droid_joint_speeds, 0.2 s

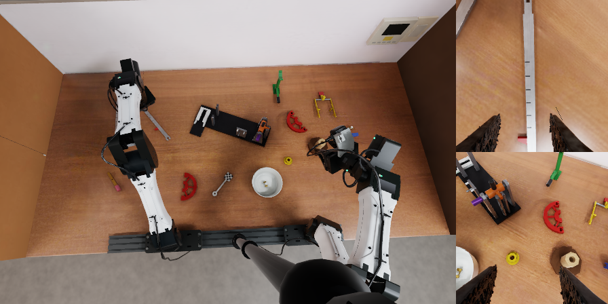R joints -27 58 48 -45 -36 -40, 270 -273 220, 67 32 -67, 43 -90 0, 50. L joints 11 143 130 -64 -9 -24, 525 378 85, 21 19 -96, 60 -80 -3, 39. Camera 29 56 949, 31 -2 -95, -5 -100 0

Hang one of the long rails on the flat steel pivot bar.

[0.00, 0.00, 0.00, 0.00, 0.00, 0.00, 0.41, 0.02, 0.15, -0.03, 0.15, 0.02, 0.02, 0.55]
